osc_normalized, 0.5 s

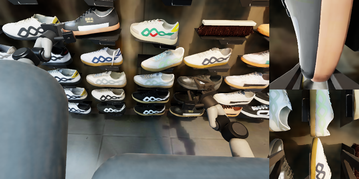R 516 -198 173, 93 37 -1, 0 0 100, 88. L 707 418 358, 97 -23 4, 2 -9 -100, 33. Base. Camera 65 63 622, 68 2 -73, 3 -100 0

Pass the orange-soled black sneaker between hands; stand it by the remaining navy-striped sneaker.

[0.000, 0.000, 0.000, 0.000, 0.000, 0.000, -0.98, 0.028, -0.010, -0.047, 0.032, -0.015, -0.007, 0.67, 0.000, 0.000, 0.000]
